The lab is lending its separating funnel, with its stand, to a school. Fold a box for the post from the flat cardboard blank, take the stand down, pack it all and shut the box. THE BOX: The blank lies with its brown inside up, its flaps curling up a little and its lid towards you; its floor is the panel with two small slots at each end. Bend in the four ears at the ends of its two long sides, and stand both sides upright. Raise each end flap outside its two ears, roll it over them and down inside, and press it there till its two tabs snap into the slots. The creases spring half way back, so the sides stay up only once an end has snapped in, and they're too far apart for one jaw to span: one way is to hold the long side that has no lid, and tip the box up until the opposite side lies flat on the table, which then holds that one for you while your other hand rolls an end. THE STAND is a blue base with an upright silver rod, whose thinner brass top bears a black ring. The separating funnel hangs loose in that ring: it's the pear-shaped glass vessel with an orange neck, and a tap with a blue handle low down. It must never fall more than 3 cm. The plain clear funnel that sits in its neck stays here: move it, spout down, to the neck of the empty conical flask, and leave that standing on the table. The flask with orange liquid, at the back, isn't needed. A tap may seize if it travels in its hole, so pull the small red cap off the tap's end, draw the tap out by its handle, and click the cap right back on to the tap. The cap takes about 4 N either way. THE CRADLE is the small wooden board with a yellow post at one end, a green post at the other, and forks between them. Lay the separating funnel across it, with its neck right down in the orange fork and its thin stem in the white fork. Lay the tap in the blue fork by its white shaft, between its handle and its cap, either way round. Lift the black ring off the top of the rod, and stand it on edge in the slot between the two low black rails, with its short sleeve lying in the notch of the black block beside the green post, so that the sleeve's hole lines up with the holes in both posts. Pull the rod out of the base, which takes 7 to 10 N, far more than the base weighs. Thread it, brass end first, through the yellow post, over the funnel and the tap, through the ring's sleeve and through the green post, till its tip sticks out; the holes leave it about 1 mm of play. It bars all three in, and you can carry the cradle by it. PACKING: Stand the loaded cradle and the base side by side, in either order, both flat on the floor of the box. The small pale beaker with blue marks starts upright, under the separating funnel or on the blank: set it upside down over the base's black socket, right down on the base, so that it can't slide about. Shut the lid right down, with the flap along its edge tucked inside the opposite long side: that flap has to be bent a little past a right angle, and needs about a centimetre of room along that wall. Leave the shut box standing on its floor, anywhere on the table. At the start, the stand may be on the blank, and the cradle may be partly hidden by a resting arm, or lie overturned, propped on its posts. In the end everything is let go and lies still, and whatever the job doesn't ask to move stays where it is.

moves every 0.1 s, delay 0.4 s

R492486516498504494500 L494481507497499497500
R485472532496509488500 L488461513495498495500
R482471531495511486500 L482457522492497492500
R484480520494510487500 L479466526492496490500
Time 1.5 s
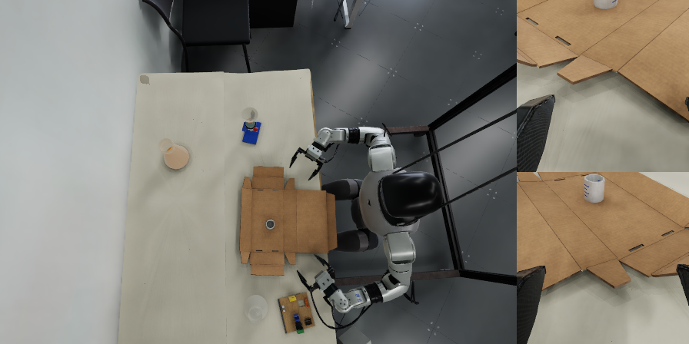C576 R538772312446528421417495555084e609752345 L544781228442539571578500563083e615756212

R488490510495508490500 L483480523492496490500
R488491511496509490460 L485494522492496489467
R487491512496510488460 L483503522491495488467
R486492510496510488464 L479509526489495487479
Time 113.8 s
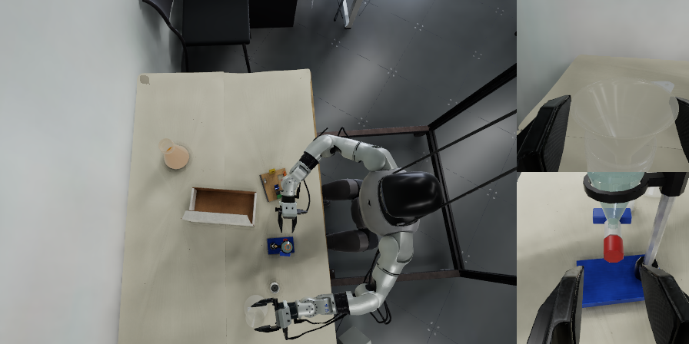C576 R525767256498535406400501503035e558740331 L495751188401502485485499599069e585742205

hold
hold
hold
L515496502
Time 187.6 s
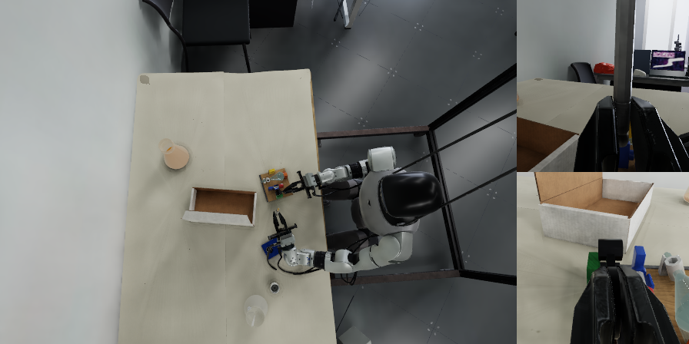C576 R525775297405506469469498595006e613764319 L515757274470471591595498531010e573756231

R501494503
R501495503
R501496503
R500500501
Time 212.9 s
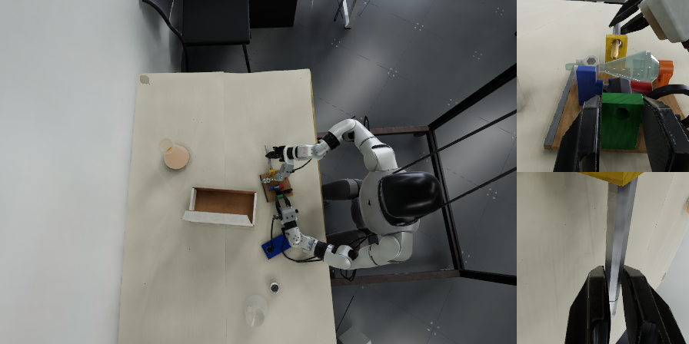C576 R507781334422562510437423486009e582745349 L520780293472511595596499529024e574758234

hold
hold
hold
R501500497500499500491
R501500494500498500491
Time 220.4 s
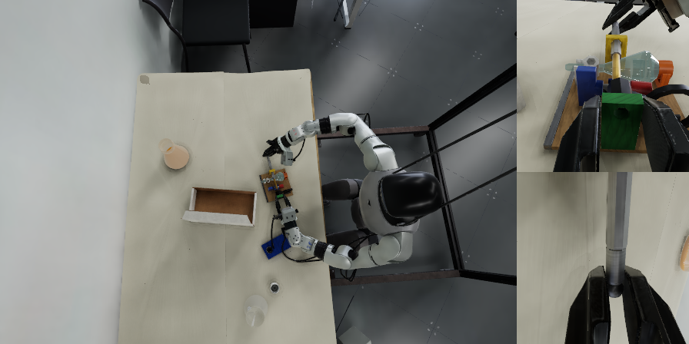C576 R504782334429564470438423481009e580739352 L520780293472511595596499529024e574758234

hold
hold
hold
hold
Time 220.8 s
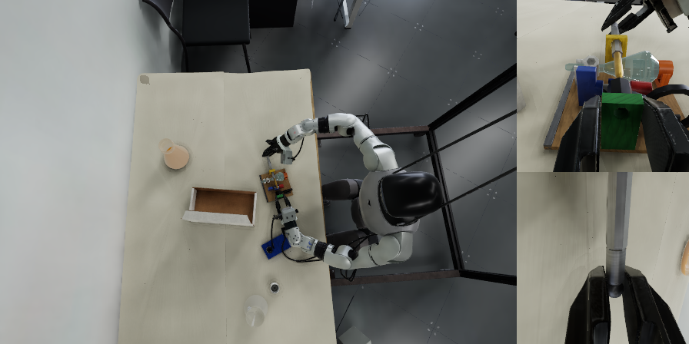C576 R504783334431564467438423482009e579739351 L520780293472511595596499529024e574758234

R501501497
R502501494
R502501493500499500491
R502501493
R503501493
R503501493
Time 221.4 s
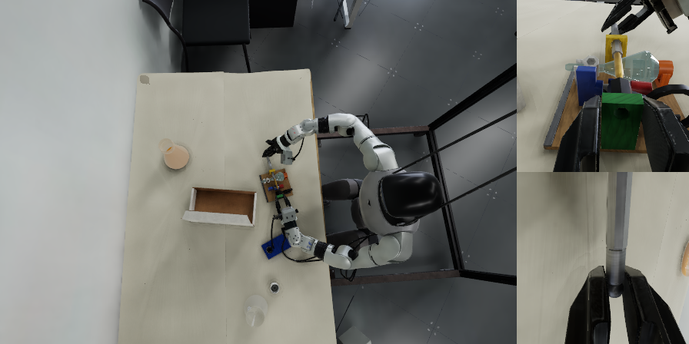C576 R504783333431564466438423482009e579739351 L520780293472511595596499529024e574758234

R503501493
R503501494
R503500493
R504501491
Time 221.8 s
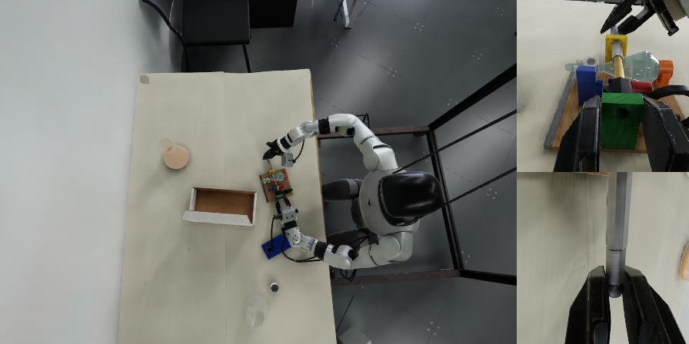C576 R504783331431563465439423482009e579739351 L520780293472511595596499529024e574758234

R502501495
R502501496
R503500495
R503500494
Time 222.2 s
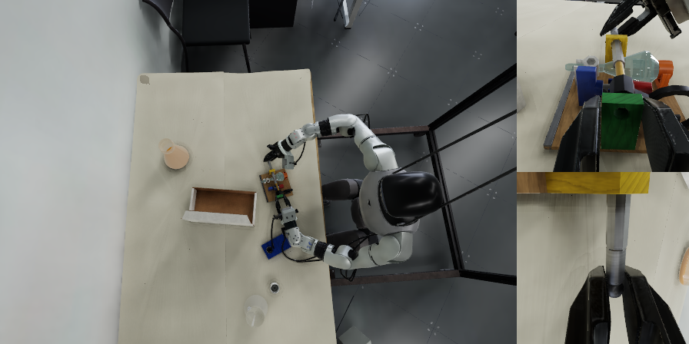C576 R505783328431563465439423482009e580740351 L520780293472511595596499529024e574758234

R503500492
R503501492
R503500491
R503500489
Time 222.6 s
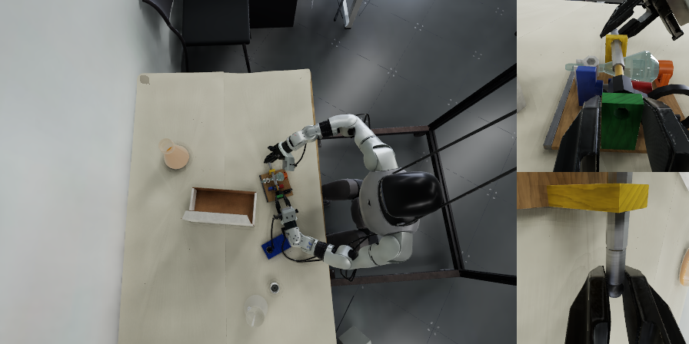C576 R505783327431563466438423483009e581740351 L520780293471511595596499529024e574758234

R504501487
R504501489
R504501490
R504501490
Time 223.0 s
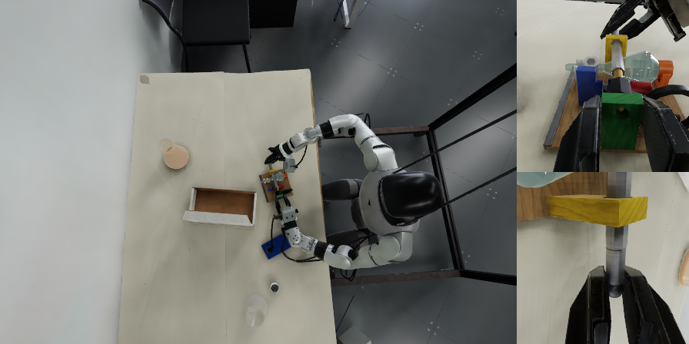C576 R506783326430564467438423483009e581740351 L520780293471511595596499529024e574758234

R503501493
R502501495
R502501498
R502501498
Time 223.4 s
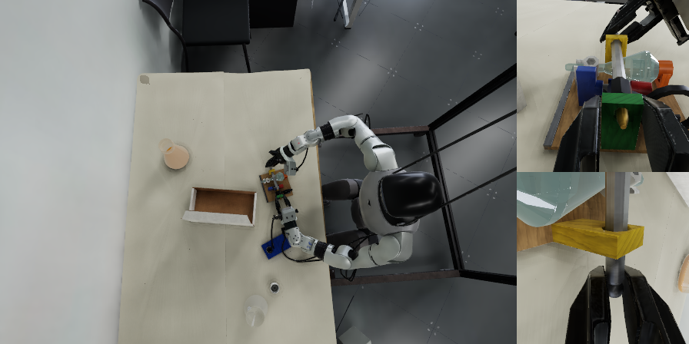C576 R507783322431563465438423483009e581741351 L520780293471511595596499529024e574758234

R502501498
R502501498
R502501498
R502501498
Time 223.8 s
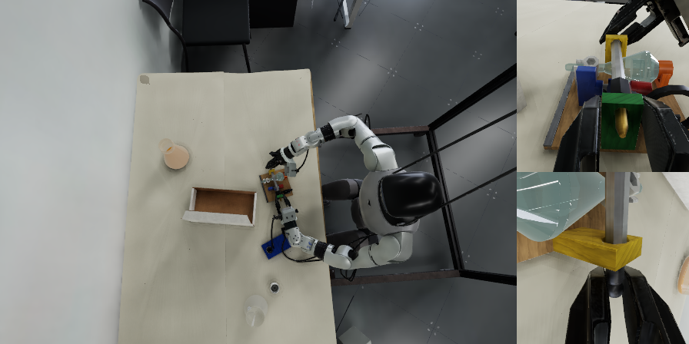C576 R507783321431563466438423483009e582742351 L520780293471511595596499529024e574758234

R501501498
R501501498
R501501498
R501501498
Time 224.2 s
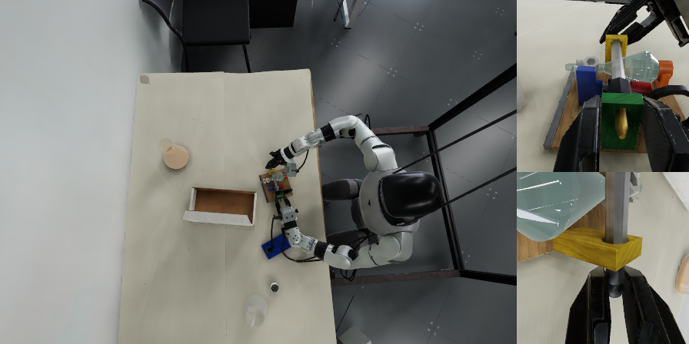C576 R507783321430563466439423483009e582742351 L520780293471511595596499529024e574758234

R501501498
R501501498500499499515 L499500501500500500514
R501501498500499499515 L499500501500500500513
R500500500500500500512 L498496501501500502510
R497498506 L496489503502499504500
R497498506 L496491502502499504500
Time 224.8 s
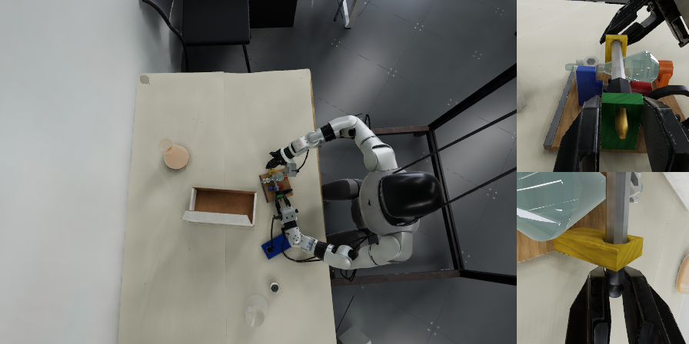C576 R507783321431563466439423482010e582742351 L520781293472512595596498529025e574758234

R497498505 L497492502501500503500
R498499504 L497496499
R499499503 L502487490
L505477481500499500500
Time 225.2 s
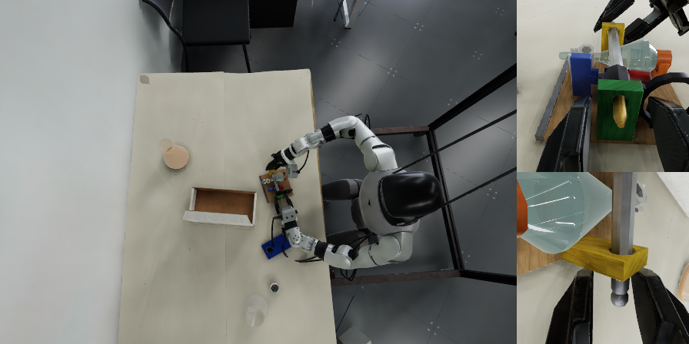C576 R508783320432564464438423482023e582742351 L521782293472513595596497529036e574758234

L507473480
R507492503 L509477479501496498509
R515484507 L509484470500492497509
R520478508 L509487462499489497506
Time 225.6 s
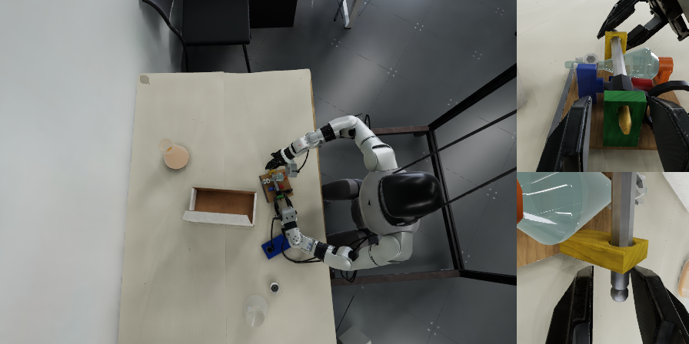C576 R508783321431564465438423482023e582742351 L520779291471513595596500529036e575757232

R513483502 L506488477501493499500
R508479500 L505489476501492499500
R508476501 L506491470500489498500
R511471504 L508492459499487497500
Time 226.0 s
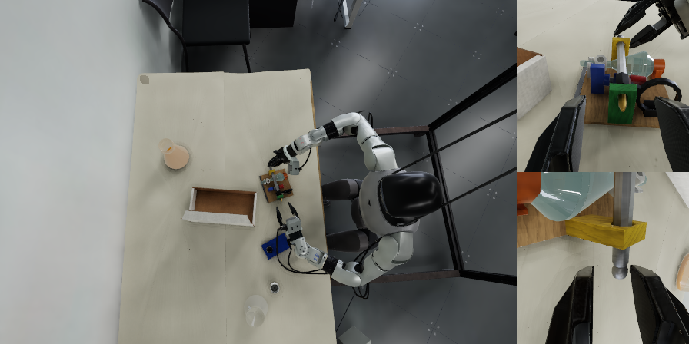C576 R511780323431564467438424481023e585739353 L523773280465516592594499535044e581756219

R508478501 L505491472500491499500
R503487499 L504490472500491499500
R500496499 L506492467499489499500
L508492458498487498500
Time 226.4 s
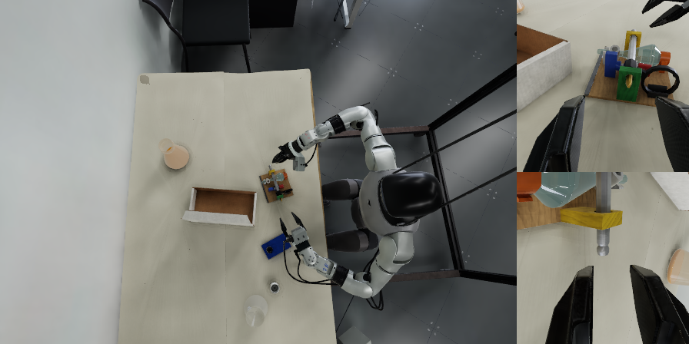C576 R515773325431564466439424481023e589734356 L526771270456518588589497545045e588753211

L505491471499490499500
L504489470500490500500
L505490465499489499500e523486491
L507491456498487498500
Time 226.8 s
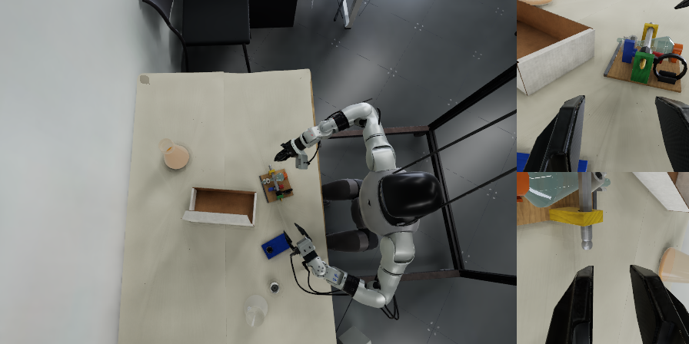C576 R516769325431563465439423481023e590730357 L529770259446522582583496556045e596749205

L503489469498490500500
L502490468498490500500
L503492464498489500500
L505494457497487499500
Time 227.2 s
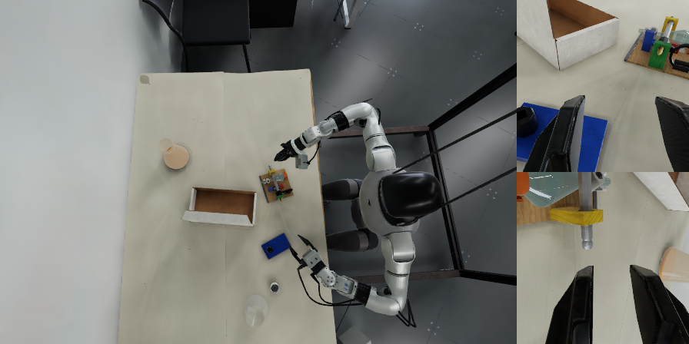C576 R516769325431563465439423482023e590730357 L532768248437525574575495565045e603743201

L500494456497487500500
L496496454497486500500
L495499457497488499500
L491506459497489499500
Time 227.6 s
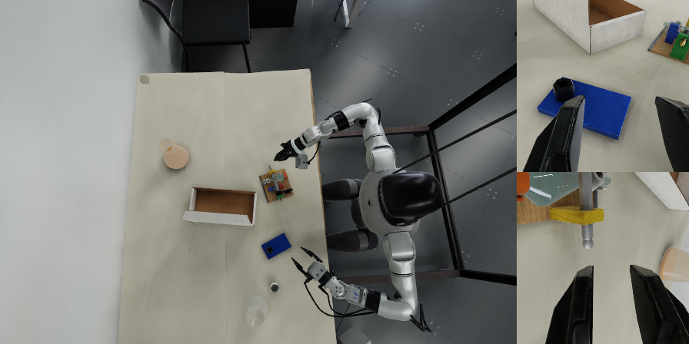C576 R516769325431563465439423482023e590730357 L534766237430528565567495574045e609737199

L486511459497489498500
L484516460497488497500
L491517469497491496500
L492517474497493496500
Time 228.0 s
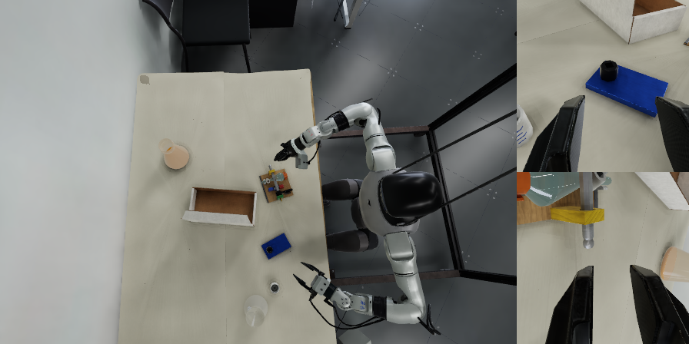C576 R516769325431563465439423482023e590730357 L533766223422530554556497583045e612734199

L492515478497495497500
L492515479497495497500
L495514481498495497500
L496512483498496497500
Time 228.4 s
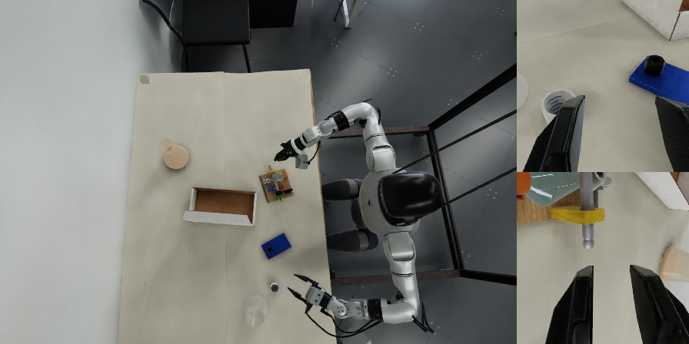C576 R516769325431563465439423482023e590730357 L528769213416531545547497588045e609737199

L497510485498497498500
L497508486498497498500
L498508487498497498500
L498506487498497498500
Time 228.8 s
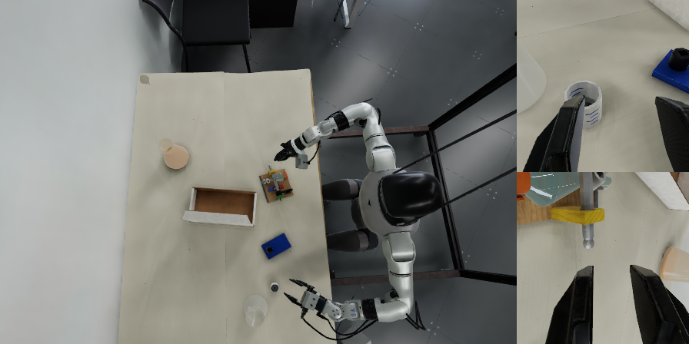C576 R516769325431563465439423482023e590730357 L525773209415532542543497590045e606740200

L498507487498497498500
L499506489498497498500
L501504492498498498500
L502503493
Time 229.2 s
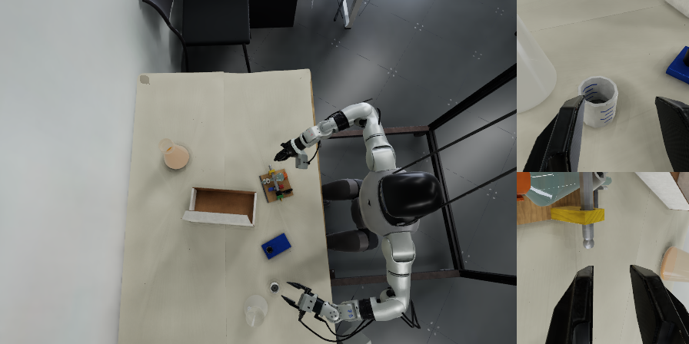C576 R516769325431563465439423482023e590730357 L523774206415533540542498591045e604742201

L502501494
L502501493
L502501493
L502501494
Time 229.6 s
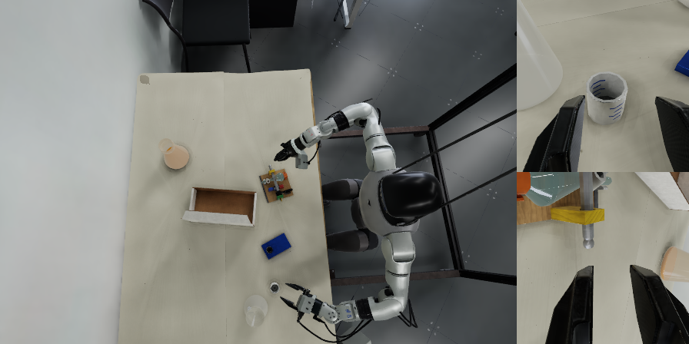C576 R516769325431563465439423482023e590730357 L522776205414534538540498592045e603743201

L501500496
L501500497
hold
hold
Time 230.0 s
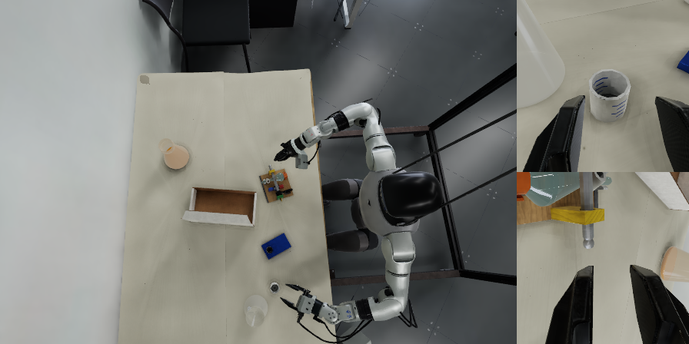C576 R516769325431563465439423482023e590730357 L522776204414535538540498592045e603743201

hold
hold
L493508503
L487516505
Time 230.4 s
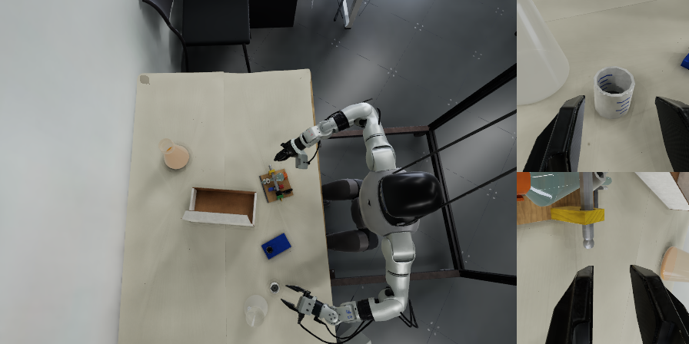C576 R516769325431563465439423482023e590730357 L522776203414536537539498592045e603743201

L489516505
L492518504
L492515504
L490515506
L492513505
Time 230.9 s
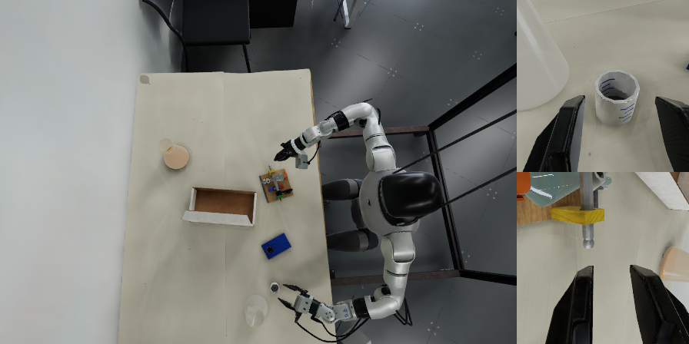C576 R516769325431563465439423482023e590730357 L519779204414535537539499592045e600745202

L495509505
L496506505
L495505506
L493506508
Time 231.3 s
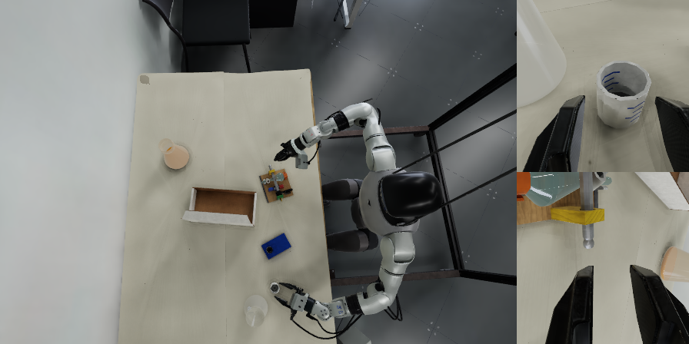C576 R516769325431563465439423482023e590730357 L517783205414536536538499592045e596748205

L493507507
L493507507
L495505506
L497503506
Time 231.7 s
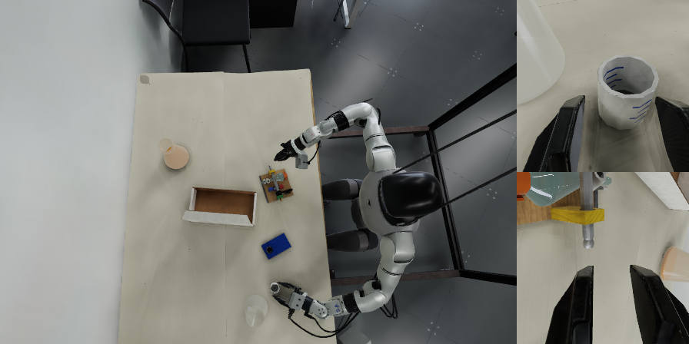C576 R516769325431563465439423482023e590730357 L515785205414536536538499592045e594749206

L498501506
L498500506
L498499506
L498499507501502501475
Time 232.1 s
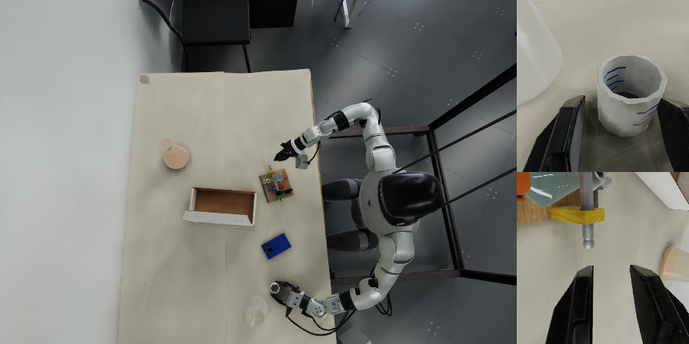C576 R516769325431563465439423482023e590730357 L514788205414536536538499593045e591751208

L498499505501501501475
L498499503500501501486
L499500501500501500487
L500500501500500500487
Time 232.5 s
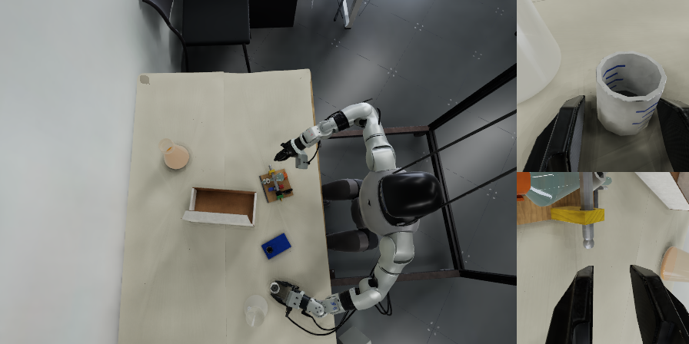C576 R516769325431563465439423482023e590730357 L514788206414537536538499592040e591751208

L500500500500500500487
hold
hold
hold
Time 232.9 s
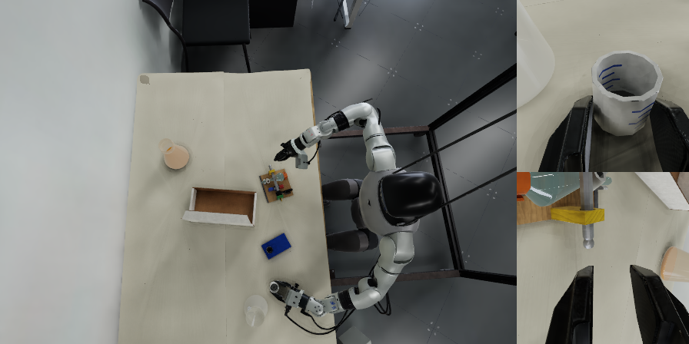C576 R516769325431563465439423482023e590730357 L513787207414536537540499592034e591751208

hold
hold
R501498488495501495540 L501485500
R501497475491501491540 L501470501
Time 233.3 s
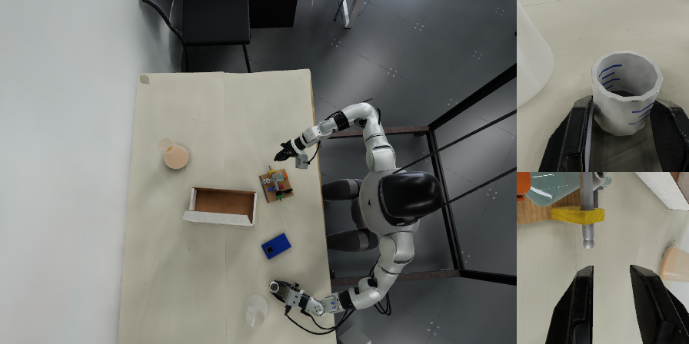C576 R516769325431563465439423482023e590730357 L513787207414536538540499592034e591751208

R501497470489502490540 L500464503500501502490
R503500467488502487524 L502463509499503505490
R503499463487503485512 L506465510496505508490
R503499471490502489500 L505472508496504507490
R504501471490502488500 L506473510495506510490
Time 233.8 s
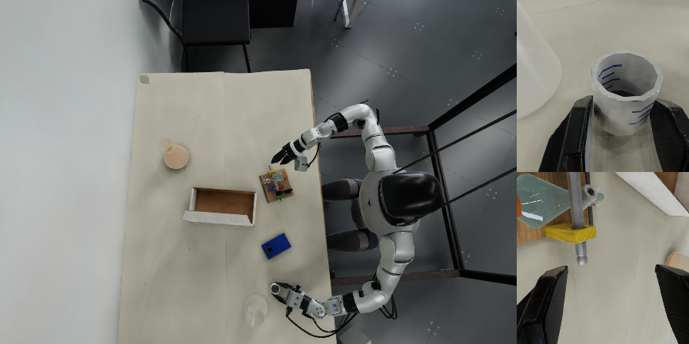C576 R516767320434564462435425487062e588732356 L514782206415537537540501592034e594748205

R504501467489502486500 L509472512492507513490
R502498471490501489500 L508477509493506511490
R504501472490501488500 L508474511491507512490
R503499467489502487500 L510472512490508513490
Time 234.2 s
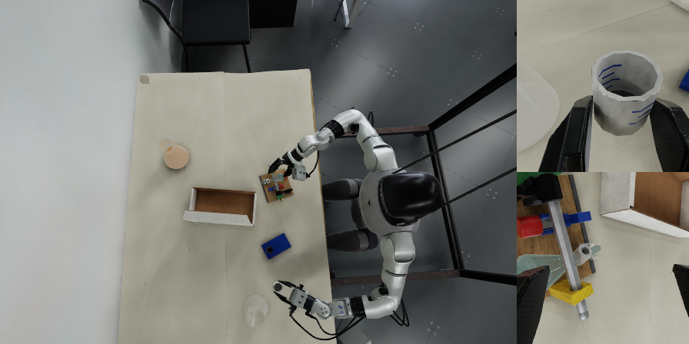C576 R516766309441567455425434500079e582736353 L515773209415534540545507589034e599743202

R502498471490501490500 L509477509491507511490
R502500472491502488500 L509475512492508513490
R502499468489502487500 L511473512490508514490
R501497471491501489500 L509477509491507511490
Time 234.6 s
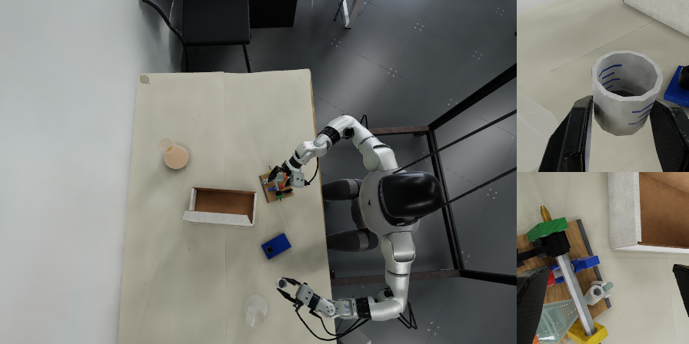C576 R516765299449567446417445509079e576740349 L519766213415528544550521584034e602741200

R502499472491502488500 L506480508493506510490
R501498467490503488500 L505484505494504509490
R502498471491502490500 L505488504495503507490
R500501473493505490500 L505487504495503507490
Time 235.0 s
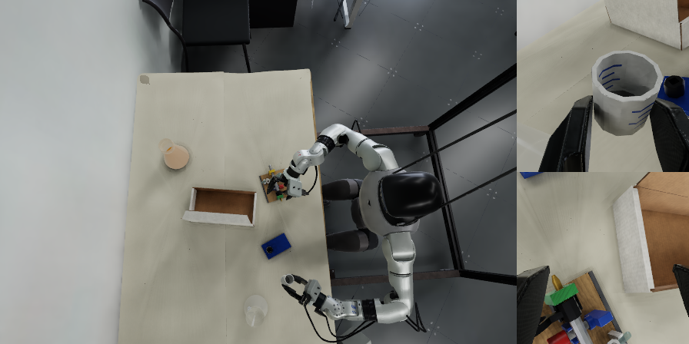C576 R516764287456565438411458518079e570743342 L522759216416522550554537576034e606738199

R500501468493507489500 L505486504494504508490
R500500471494505491500 L504488503495503506490
R500504478498508492500 L504487502492503510490
R500505477499510492500 L505486502489504513490
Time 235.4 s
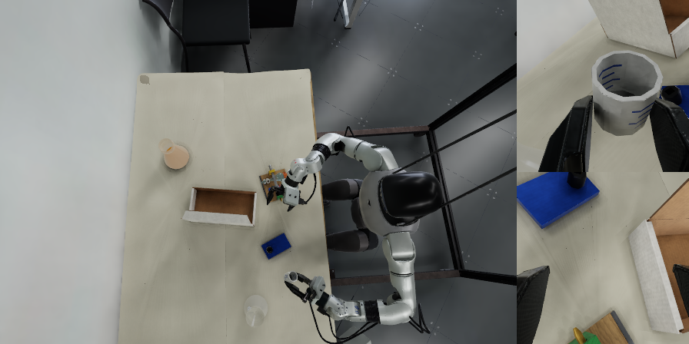C576 R516763278462563432407473526079e565746335 L524755219417518553555546570034e607736199

R501506470500513491500 L505486501486504517490
R499508475502515491500 L504489498486503517490
R498510478505517492500 L503491496486502517490
R497511479506519493500 L501491495485501517490
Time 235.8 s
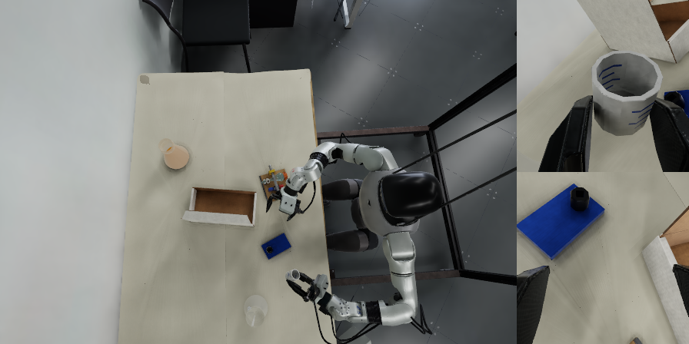C576 R516764268463562431408486536079e562748326 L525751220418515556553556563034e607735198

R497512479508520493500 L501492494485501518490e497514504
R496512480508520493500 L501493494484501518490e496515505
R496512481509520493500 L501493493485501518490
R497511482508518494500 L501494493485501517490
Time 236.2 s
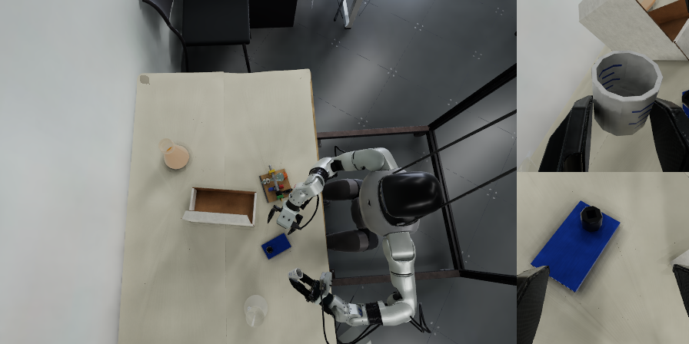C576 R517767259461566436413496550079e561750314 L527748221419510557545573551034e608736199

R497507487507513496500 L501496495490501512490
R496504490506510498500 L501497495491500510490
R496502489505508499500 L501496496493500509490
R499501487504507500500 L501495496494500509490
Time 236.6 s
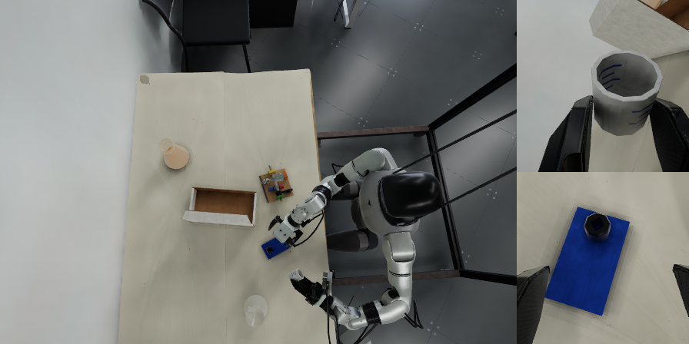C576 R517772250455576453430502571079e564749295 L527746219419503558527590534034e606741200

R498499490504506501500 L501496496495500507490
R497498490503505501500 L501497496496500506490
R497495492503503503500 L501497497497500504490
R498494494502500504500 L501496496494500508490
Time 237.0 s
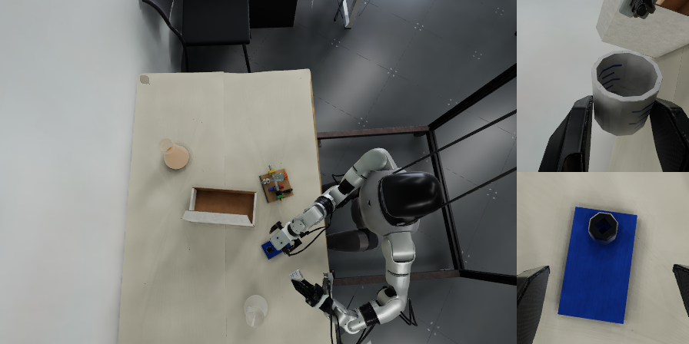C576 R516776247455582464441503580079e566745286 L527745219420499560516596523034e604743201

R497492496502499505500 L501493495490500513490
R497491496501498505500 L501493494487501517490
R497491495501498505500 L502495494485501518490
R497490495501497505500 L502498495490501511490
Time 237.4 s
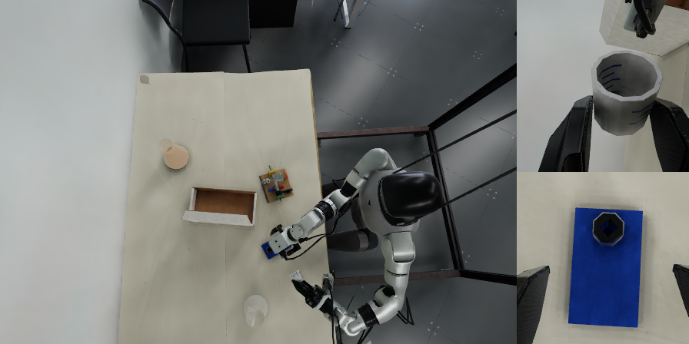C576 R517777245456584469447504585079e567742282 L527745218420498561510598517034e602744202

R497492496501498504500 L502501496495500504490
R499494497501498503500 L501499497
R500497498 L501497498
L500497498
